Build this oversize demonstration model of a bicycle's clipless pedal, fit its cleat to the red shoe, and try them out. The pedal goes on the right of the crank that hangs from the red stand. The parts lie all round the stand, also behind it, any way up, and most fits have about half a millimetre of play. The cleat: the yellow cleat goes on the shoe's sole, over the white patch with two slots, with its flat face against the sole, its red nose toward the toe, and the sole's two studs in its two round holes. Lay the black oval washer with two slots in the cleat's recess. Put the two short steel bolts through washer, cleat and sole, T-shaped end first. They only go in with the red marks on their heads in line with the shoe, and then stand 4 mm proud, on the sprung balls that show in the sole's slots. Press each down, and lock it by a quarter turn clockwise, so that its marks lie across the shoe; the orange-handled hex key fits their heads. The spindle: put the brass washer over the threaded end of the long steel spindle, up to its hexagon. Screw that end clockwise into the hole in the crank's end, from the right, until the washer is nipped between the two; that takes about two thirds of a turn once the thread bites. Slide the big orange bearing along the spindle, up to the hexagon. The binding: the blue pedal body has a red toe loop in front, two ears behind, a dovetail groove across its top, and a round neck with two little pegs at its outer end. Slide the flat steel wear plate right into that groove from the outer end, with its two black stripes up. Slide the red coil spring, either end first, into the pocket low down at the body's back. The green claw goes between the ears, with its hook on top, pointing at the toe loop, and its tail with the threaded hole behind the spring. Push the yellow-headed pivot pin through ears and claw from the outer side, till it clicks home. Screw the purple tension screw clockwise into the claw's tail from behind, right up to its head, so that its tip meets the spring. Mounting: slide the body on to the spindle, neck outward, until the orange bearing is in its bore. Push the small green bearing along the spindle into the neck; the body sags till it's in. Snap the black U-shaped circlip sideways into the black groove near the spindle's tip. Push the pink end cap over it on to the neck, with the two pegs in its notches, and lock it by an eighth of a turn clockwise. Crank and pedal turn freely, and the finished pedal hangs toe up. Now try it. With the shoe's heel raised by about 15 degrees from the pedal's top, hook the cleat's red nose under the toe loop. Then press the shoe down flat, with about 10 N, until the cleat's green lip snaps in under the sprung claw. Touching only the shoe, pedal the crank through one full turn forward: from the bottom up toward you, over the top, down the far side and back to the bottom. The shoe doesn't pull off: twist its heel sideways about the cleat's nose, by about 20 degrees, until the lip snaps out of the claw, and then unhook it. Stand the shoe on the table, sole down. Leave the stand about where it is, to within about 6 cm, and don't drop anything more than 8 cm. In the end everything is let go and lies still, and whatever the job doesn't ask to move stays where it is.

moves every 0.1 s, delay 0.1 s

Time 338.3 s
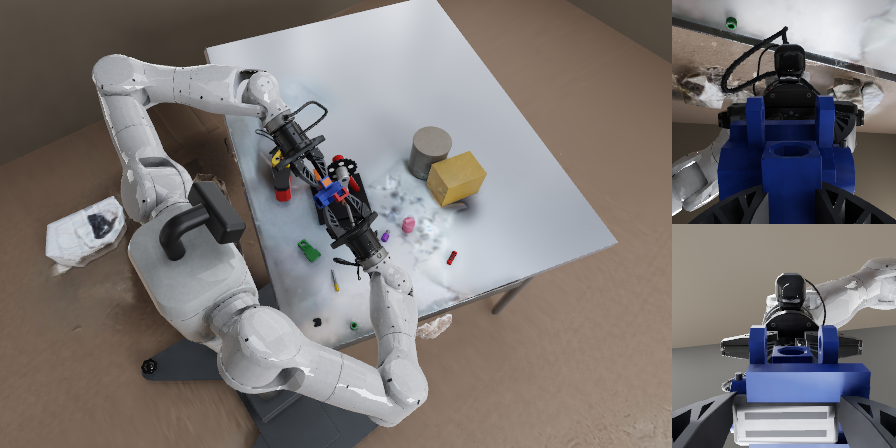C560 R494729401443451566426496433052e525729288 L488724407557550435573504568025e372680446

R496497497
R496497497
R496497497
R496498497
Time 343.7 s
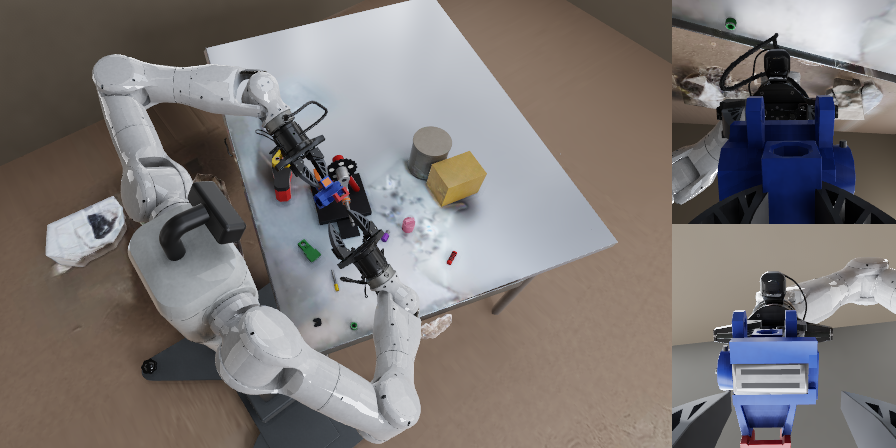C560 R498734391442451565427497432060e521733280 L489724407557550435573504568025e372680446

R504503499
R504503498
R504503498
R505503498
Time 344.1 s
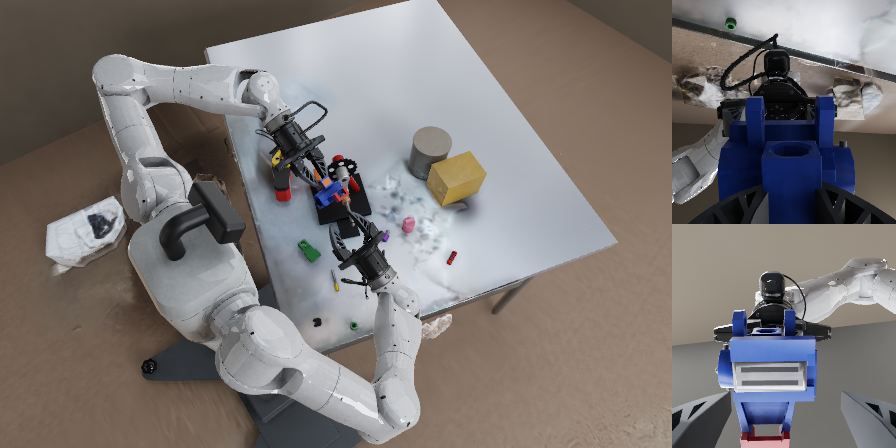C560 R499735390442451565427497432060e521733280 L489724407557550435573504568025e372680446

R504502499
R503501500
R502501500
R502501500
R502501500
R502501501
R502501501
hold
R506504500498503500479
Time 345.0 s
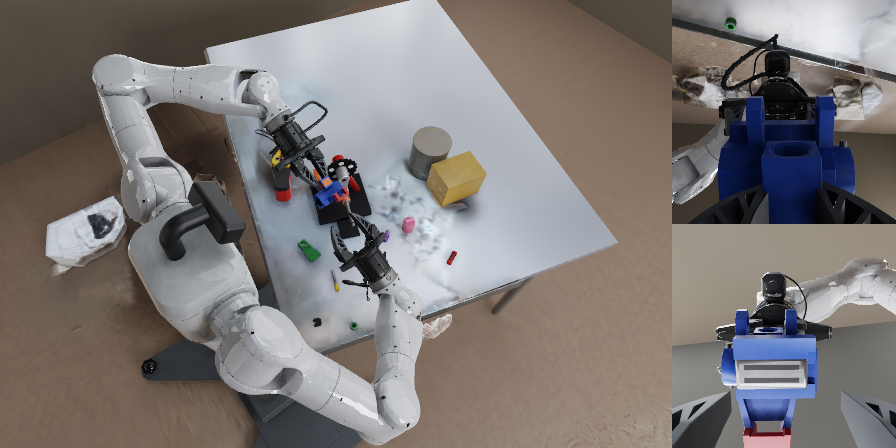C560 R500736389442451565427497432060e520733279 L489724407557550435573504568025e372680446

R511508500496505499479
R512510499495505499488
R511509499495505500500
R511510499494505500500
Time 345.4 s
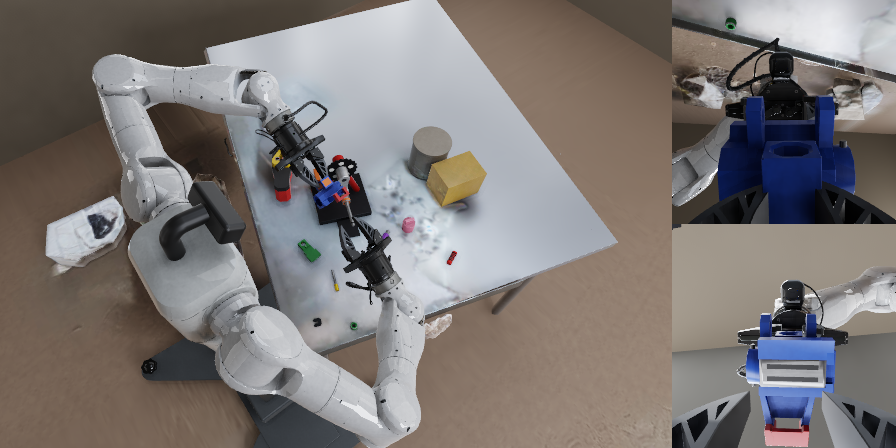C560 R504738389446454571423494437039e520732277 L489724407557550435573504568025e372680446

R511511499494505499500
R511510499495505499500
R511509499495505500500
R511510499495505500500
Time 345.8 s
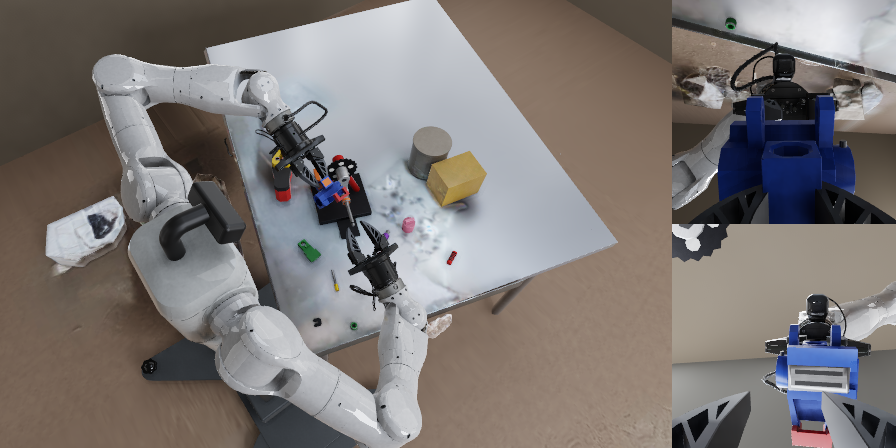C560 R509742389451460578418490444039e520730274 L489724407557550435573504568025e372680446

R510510499495504499500
R510510499495504499500
R512510499495505500500
R509508499496504500500
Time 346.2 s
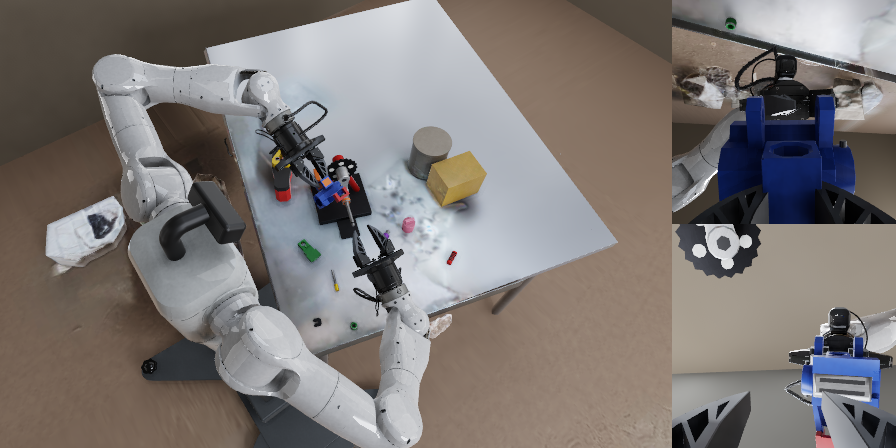C560 R514746389457466584414487450039e520728271 L489724407557550435573504568025e372680446

R508508499496504499500
R510509499495505499500
R512510499494505500500
R511509499495504500500
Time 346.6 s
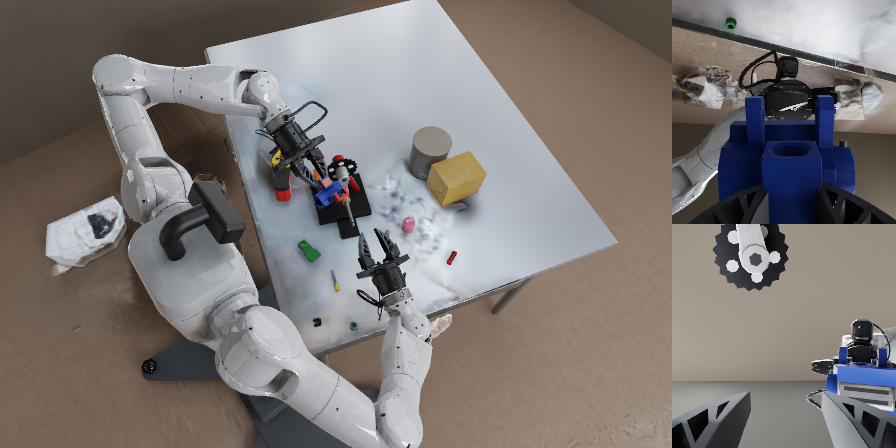C560 R517749389462471588411485456039e520727270 L489724407557550435573504568025e372680446

R511509499495505499500
R509508500496504499500
R509507499496503500500
R511508499495505500500
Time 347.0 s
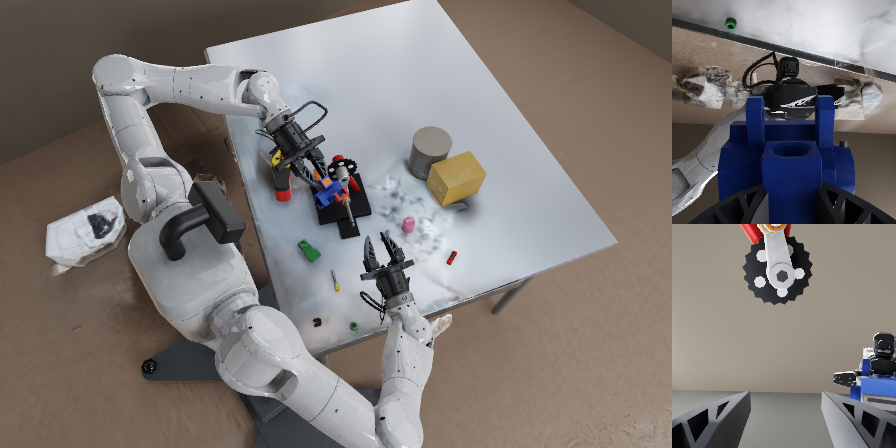C560 R522753388468478592409482464039e519725267 L489724407557550435573504568025e372680446

R513509499495505499500
R511509499495504499500
R512510499495505499500
R509508499496504499500
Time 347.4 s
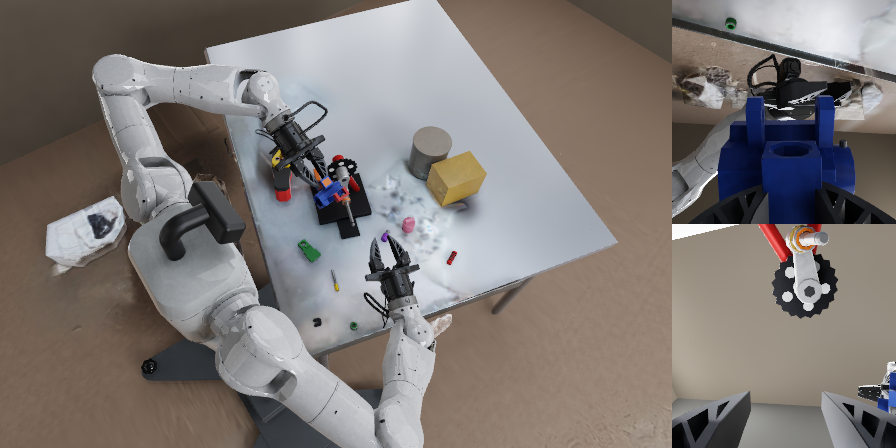C560 R527756388474484595406481472039e519724266 L489724407557550435573504568025e372680446

R509507500496504500500
R511508499495505501500
R511509499495505501500
R511509499495505500500
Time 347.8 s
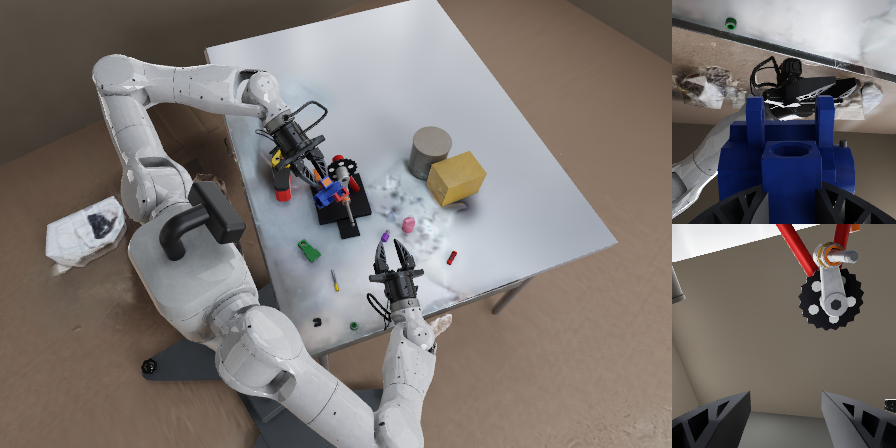C560 R531759388480490597405479478039e519722265 L489724407557550435573504568025e372680446

R511509499495504500500
R508505499497503500500
R507504500497503506500
R507506499495502512500
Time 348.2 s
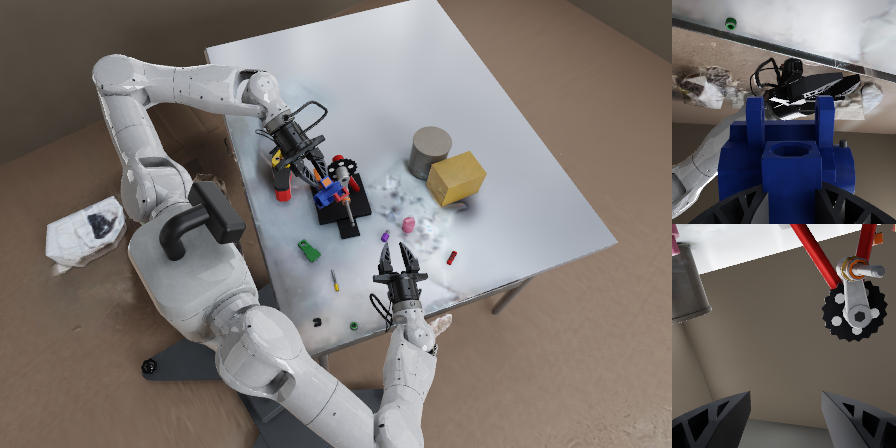C560 R536763388487496599404475486039e519722264 L489724407557550435573504568025e372680446

R506506499495502513500
R507505499496503513500
R504502500495502528500
R501501500495501544500
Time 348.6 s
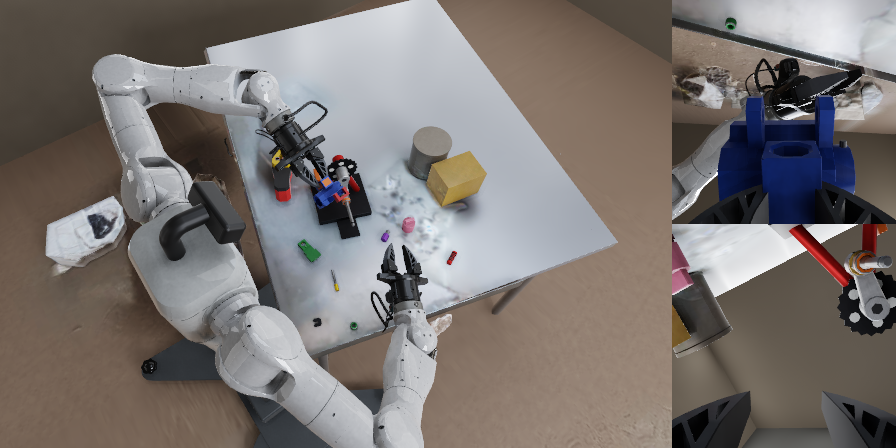C560 R538765387491500600413452492039e519721263 L489724407557550435573504568025e372680446

R499499500496500548500e503494501
R499500500496500549500e504493501
R500500500496500549500
R499500499496500549500
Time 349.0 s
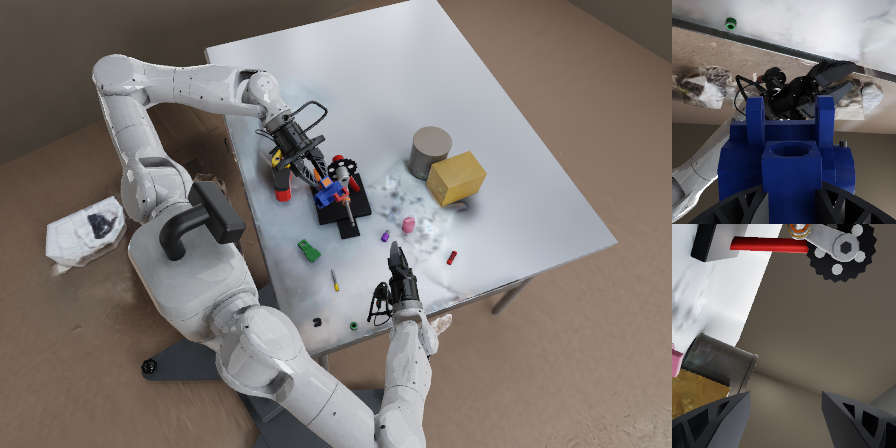C560 R539765388491501600468405498039e519719263 L489724407557550435573504568025e372680446

R500499499495500548500
R500499500496500548500
R500498501496500549500
R499499501496500549500
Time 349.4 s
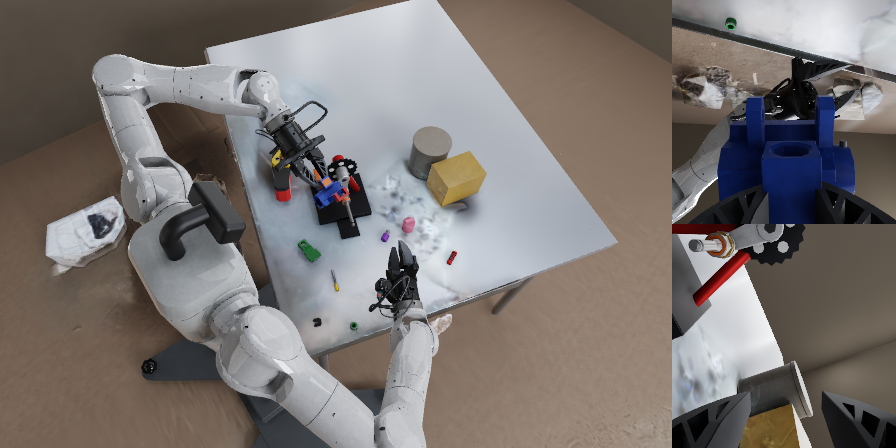C560 R539765387491501600542409504039e519718263 L489724407557550435573504568025e372680446

R499499500496500548500
R498500499495500548500e506491504
R499499499496500549500e506491504
R499500500496500552500
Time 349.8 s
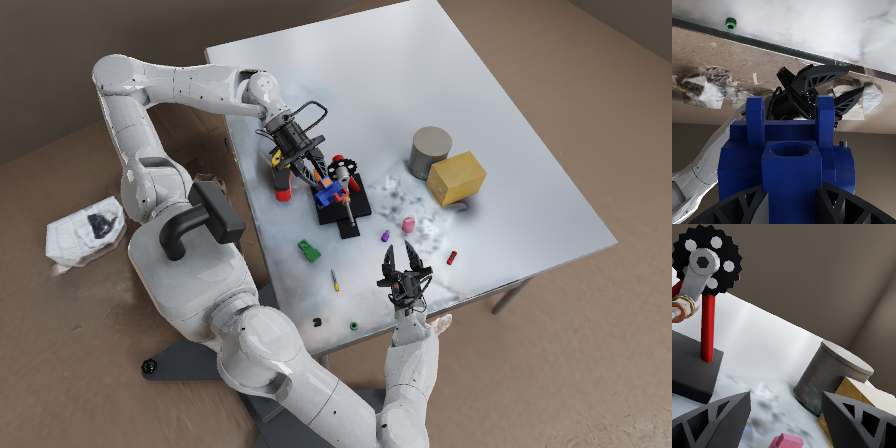C560 R539765387492501600591459508039e520716263 L489724407557550435573504568025e372680446

R502503500496501538500
R505504500496502524500
R506505500496503515500
R507505500497503513500
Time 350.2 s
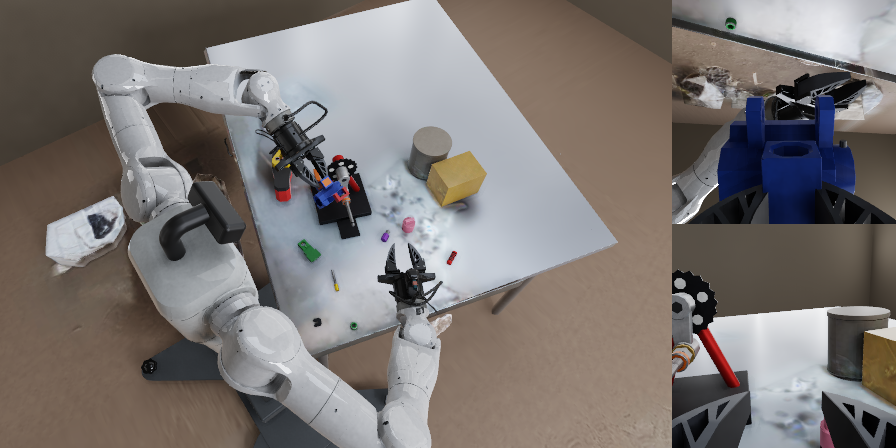C560 R540767387494504600600506506039e521715264 L489724407557550435573504568025e372680446

R508505499497504508500
R511508499495505502500
R511508499495505501500
R511507499496504500500
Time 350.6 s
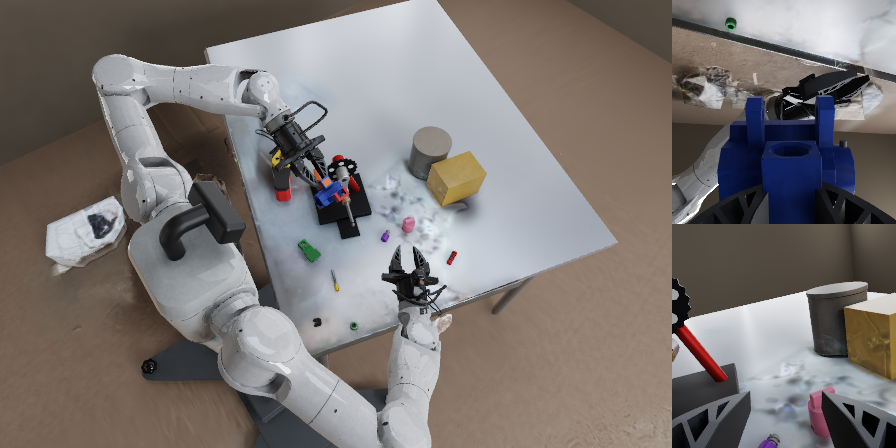C560 R544770387500509600599516498039e521715264 L489724407557550435573504568025e372680446

R511508499495504500500
R508506499497503500500
R507505499497503500500
R510508499496504500500
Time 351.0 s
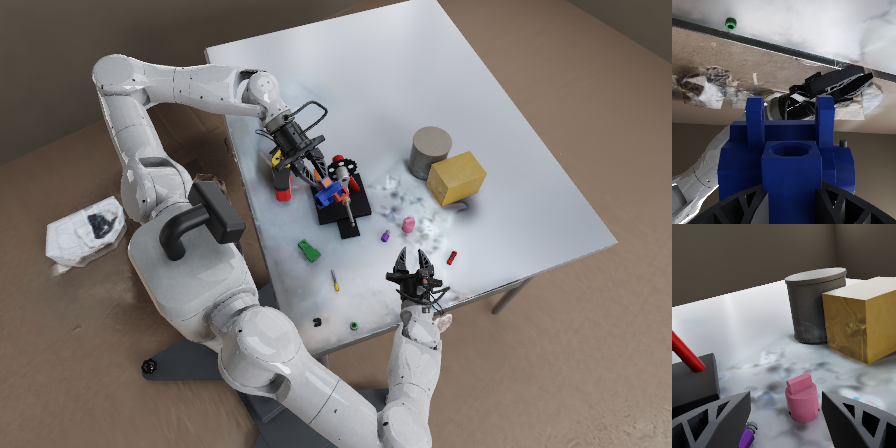C560 R548773387506515599598516492039e521715264 L489724407557550435573504568025e372680446

R511508499495505499500
R511509500495505499500
R509508500496504500500
R507506500497503500500
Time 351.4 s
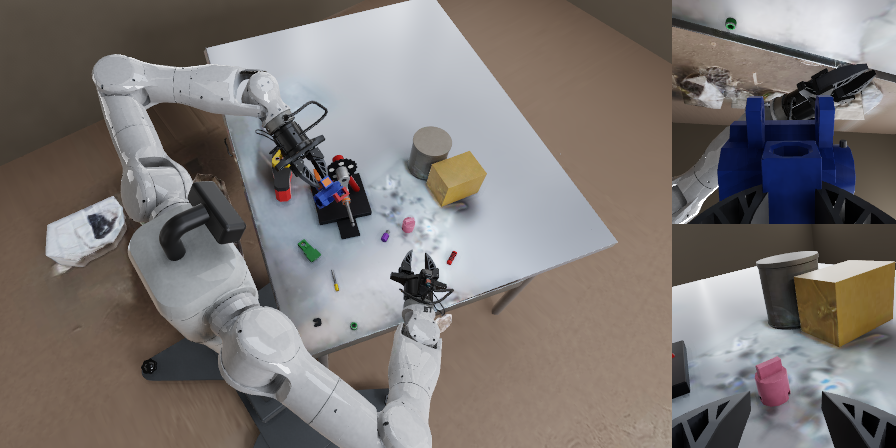C560 R553777386513522597597515483039e521715264 L489724407557550435573504568025e372680446

R509506500496503499500
R511508500495504499500
R511508500495505499500
R511509500496505499500
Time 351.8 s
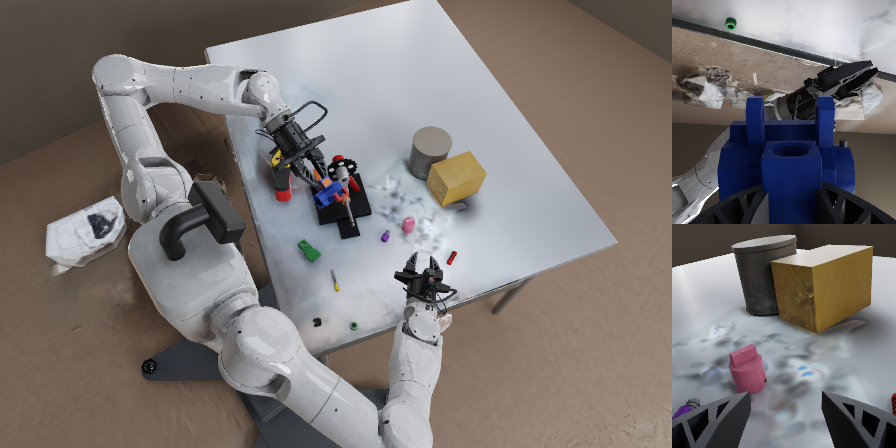C560 R558780385520528594596513476039e522715265 L489724407557550435573504568025e372680446

R510508501496504499500
R508507500496503500500
R509506500496503500500
R511508500496504499500
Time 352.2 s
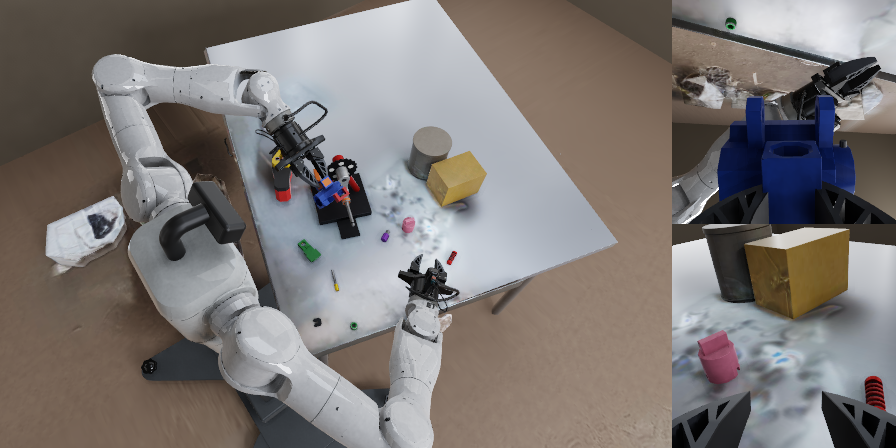C560 R562783385525533591595511470039e522715266 L489724407557550435573504568025e372680446

R511508500496505499500
R510509500495505500500
R510507501496504500500e505497508
R509506501497503499500e505497507
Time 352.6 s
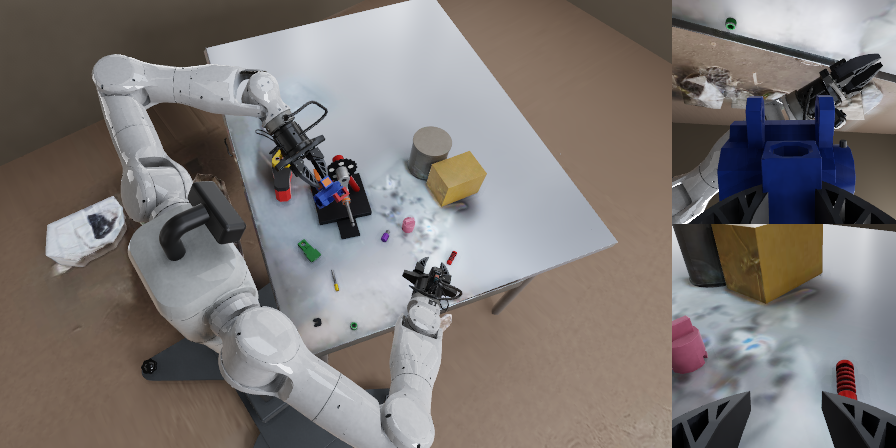C560 R566787385532539586592508462039e523716268 L489724407557550435573504568025e372680446

R508506500496503499500
R507506500496503500500
R507504501498502500500
R507504501498502499500
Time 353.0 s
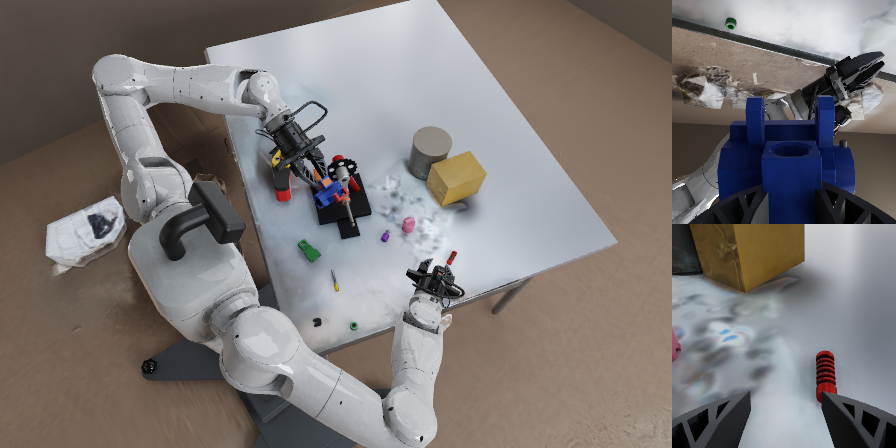C560 R570790384536543583590505458039e525715270 L489724407557550435573504568025e372680446

R506504500497503499500
R504503501498502500500
R504503501499501500500
R505503501498501500500
